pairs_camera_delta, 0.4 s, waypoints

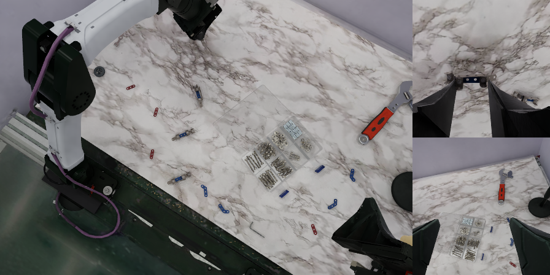R 252 114 351, 54 -78 32, 81 59 5, 87. L -22 -293 734, 43 -9 90, 56 81 -19, 38. Camera 770, -1 -19 -98

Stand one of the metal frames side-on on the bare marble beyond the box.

R: position x=+0 y=+0 z=+0 | L: position x=+32 y=-35 z=+35 rotation rx=+0.0 ry=-5.9 rz=-21.4 grip=-38
